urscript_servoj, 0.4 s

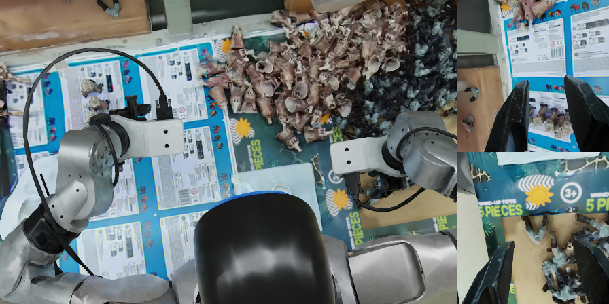R joints -9 -85 20 -42 15 48 68, 139 -209 81, -15 19 -97, 98 -12 -18, 46. L joints -36 62 -21 -41 13 43 -74, 281 111 149, 43 -40 -81, -86 11 -50, 26. Camera 15 39 1004, 22 -4 -97, -18 -98 0
servoj([-0.1516, -1.4801, 0.3509, -0.7259, 0.2654, 0.8327, 1.1944]) # right
rq_move(111) # right
servoj([-0.6256, 1.0870, -0.3703, -0.7176, 0.2282, 0.7588, -1.2851]) # left
rq_move(175) # left

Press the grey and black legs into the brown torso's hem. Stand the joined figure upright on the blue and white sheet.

servoj([-0.0658, -1.4449, 0.5801, -0.9317, 0.0703, 0.9351, 0.8769]) # right
rq_move(112) # right
servoj([-1.0702, 0.8791, -0.9239, -0.3512, 0.4308, 0.4272, -1.3921]) # left
rq_move(174) # left
